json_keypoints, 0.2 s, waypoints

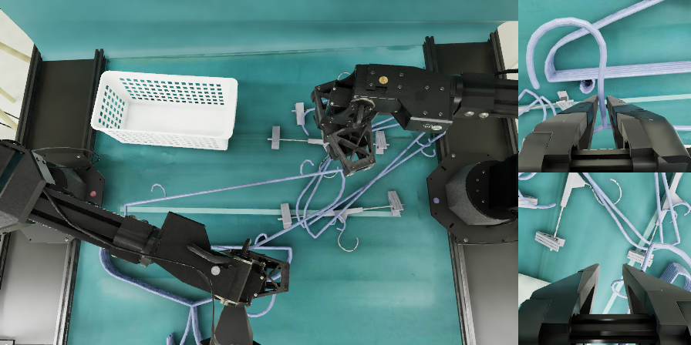R 66 -121 205, -1 0 -100, -94 -33 1, 16. L -157 42 174, 2 1 -100, 7 100 1, 4. Camera -144 5 799, 26 1 -97, 0 -100 -1
{"right": {"points": [66.5, -120.8, 324.8, 82.5, -115.4, 204.6, 48.6, -127.3, 204.9]}, "left": {"points": [-158.8, 40.3, 293.7, -156.1, 53.3, 173.8, -157.7, 29.8, 173.5]}}

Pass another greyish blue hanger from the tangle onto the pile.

{"right": {"points": [82.4, -159.1, 315.5, 99.1, -154.3, 195.3, 64.0, -165.8, 195.7]}, "left": {"points": [-180.7, 68.6, 290.4, -179.6, 79.4, 170.5, -180.7, 59.4, 170.4]}}
